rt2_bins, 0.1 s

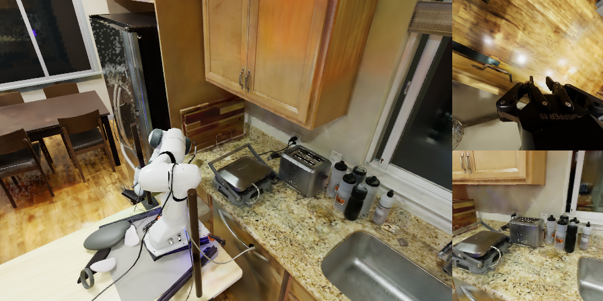R -41 562 -225, -25 9 -96, -41 89 19, 36. Camera -319 -803 1060, 51 67 -55, 80 -60 0

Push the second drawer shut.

0 131 128 128 128 128 128 145
